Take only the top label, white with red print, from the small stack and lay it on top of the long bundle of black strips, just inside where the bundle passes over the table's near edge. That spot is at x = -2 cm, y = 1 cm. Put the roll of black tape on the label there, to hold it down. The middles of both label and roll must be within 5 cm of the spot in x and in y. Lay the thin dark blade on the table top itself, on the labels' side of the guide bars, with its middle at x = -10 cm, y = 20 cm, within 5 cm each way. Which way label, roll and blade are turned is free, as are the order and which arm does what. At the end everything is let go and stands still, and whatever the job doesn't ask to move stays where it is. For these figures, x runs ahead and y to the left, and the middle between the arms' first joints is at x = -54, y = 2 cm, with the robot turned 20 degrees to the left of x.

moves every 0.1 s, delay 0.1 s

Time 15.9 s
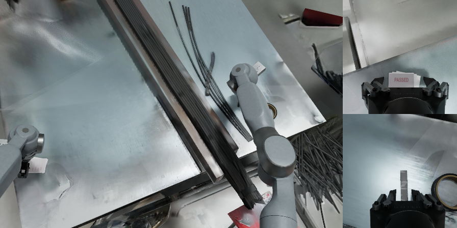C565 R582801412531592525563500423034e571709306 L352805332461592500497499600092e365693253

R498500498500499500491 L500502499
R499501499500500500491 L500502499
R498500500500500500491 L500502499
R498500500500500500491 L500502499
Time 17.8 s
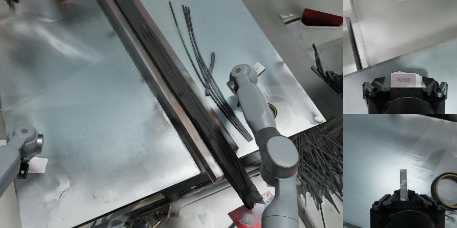C565 R582801411531592525564500423017e572709305 L352803331461592499497499600089e364692251

L500497500500500500491
L499497501500500500491
L499497501500500500493
L499497501
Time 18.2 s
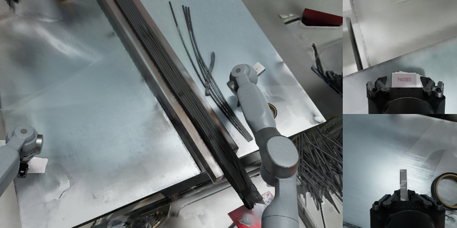C565 R582801411531592525564500423017e572709305 L352802330462592499498500600078e364692250

L499498501
L499498501
L499498501
L499498501
L499498501
L499498501
hold
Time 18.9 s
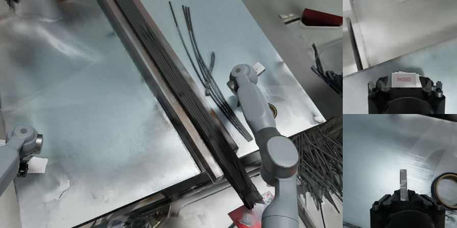C565 R582801411531592525564500423017e572709305 L352802331462592499497500600075e364692250

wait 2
L499499500501500500495
L500499500501500500495
L500499500500500500495
hold
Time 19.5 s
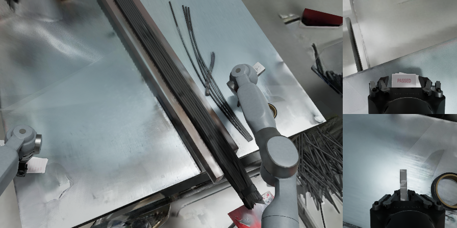C565 R582801411531592525564500423017e572709305 L352802331462592500497499600070e363692250

hold
hold
hold
L501501500500500500495
L501501500500500500495
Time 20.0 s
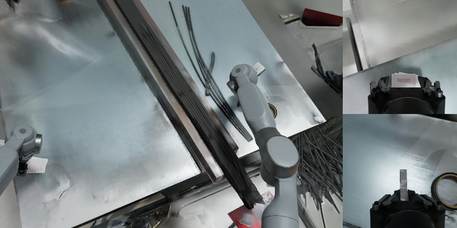C565 R582801411531592525564500423017e572709305 L352802331462592500497499600068e363692250

hold
hold
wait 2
L500501500500500500495
L500500500500500500495
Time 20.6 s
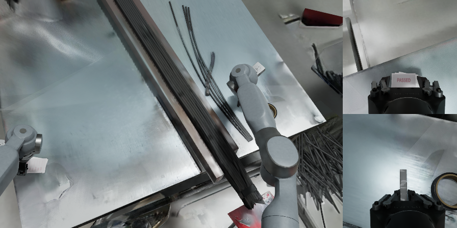C565 R582801411531592525564500423017e572709305 L352802331462592500497499600063e364692250

L500500500500500500491
L500500500500500500491
L500500500500500500491
L500500499500500500492
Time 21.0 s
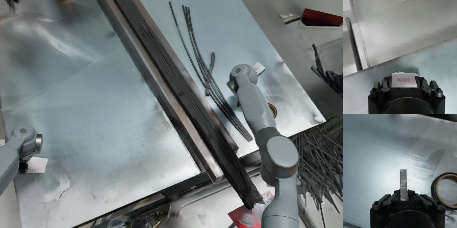C565 R582801411531592525564500423017e572709305 L352802331462592500497499600055e364692250

L500500499500500500495
L500500500500500500495
L500500500500500500506
hold
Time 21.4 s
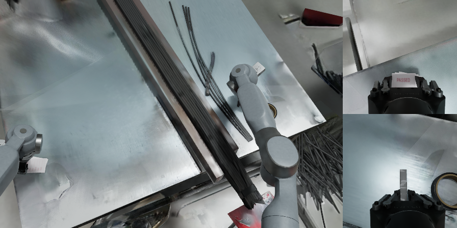C565 R582801411531592525564500423017e572709305 L352802331462592500497499600055e364692250

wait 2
L498500500
L496499500
L491499499
L486499499
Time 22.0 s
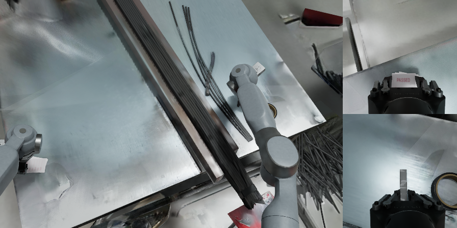C565 R582801411531592525564500423017e572709305 L351802331462592500497499600055e364692250

L483499499
L488499499
L495500499500499500514
L499500499500500500512
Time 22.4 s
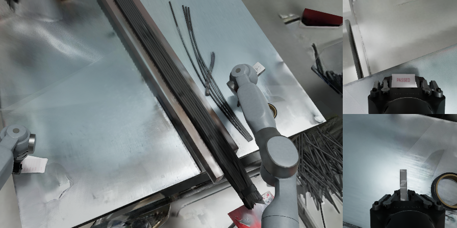C565 R582801411531592525564500423017e572709305 L346801331461592500497499600056e363691249

L500500500500500500508
hold
hold
hold
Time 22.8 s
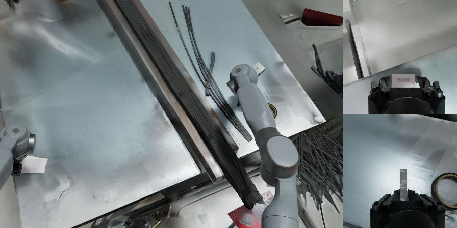C565 R582801411531592525564500423017e572709305 L346801331462592500497499600066e363691249

hold
L499503500
L499505499
L500504499500500500495
L500502499500500500495
L500501499500500500491
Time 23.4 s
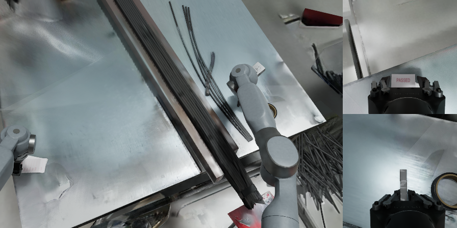C565 R582801411531592525564500423017e572709305 L346802331461592500497499600063e363692249

L500501499499500500491
L500501499499500500491
L500501499500500500491
L500501499500500500491
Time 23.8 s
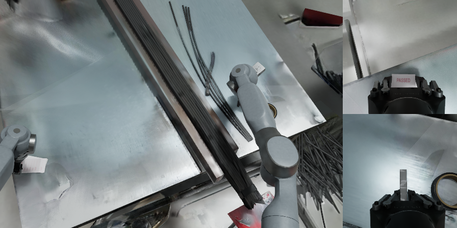C565 R582801411531592525564500423017e572709305 L346802331461592500497499600055e363692250

L500501498500500500495
L500501498500500500495
R499494501 L502496498500500500495
R499488501 L504491499499500500506
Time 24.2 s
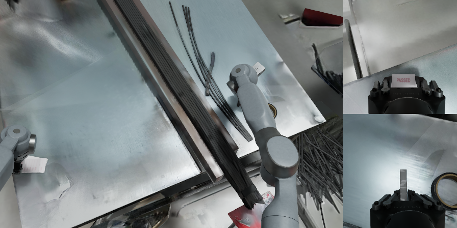C565 R582801411531592525564499423017e572709305 L346802331461592500497499600054e363692250

R500483502 L505488501
R503482503 L505488502
R502483503 L505488501
R501483502 L504487501e499491498
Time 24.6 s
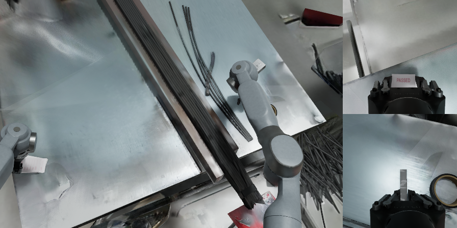C565 R581796411530592525564499423017e574706305 L348798331461592499497500600054e363691249

R501483502 L505487501e499491498
R502483502 L505488501
R502488502 L503494499
R503494502 L501498500
